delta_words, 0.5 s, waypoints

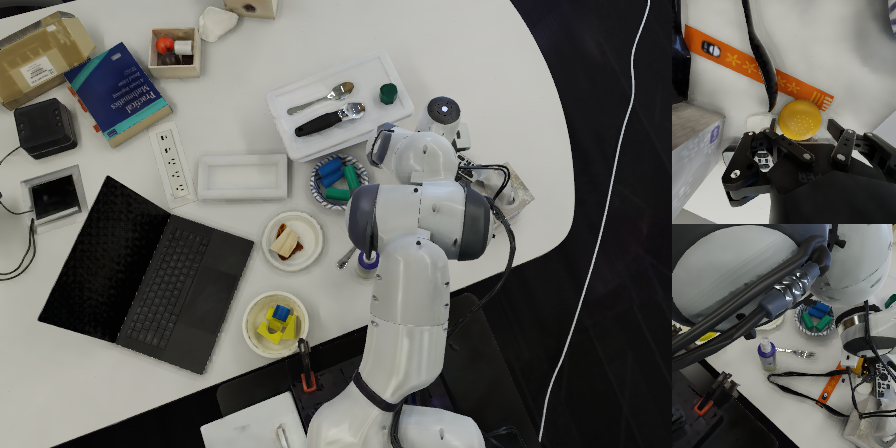R 212 1436 560, 0 100 0, -78 -1 63, 88. Camera 1443, -1 96 27, 100 1 0

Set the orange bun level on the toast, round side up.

R up 1 near 3 tipaway 0
